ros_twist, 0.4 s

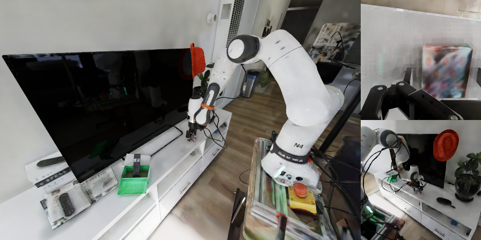R 511 -156 9, 0 0 -100, 7 100 0, 87. Camera 199 598 678, 41 -74 -53, -86 -50 3

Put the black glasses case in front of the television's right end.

twist: {linear: {x: -0.010, y: -0.069, z: 0.105}, angular: {x: -0.04, y: -0.02, z: 0.34}}
gripper: {position: 0.087}
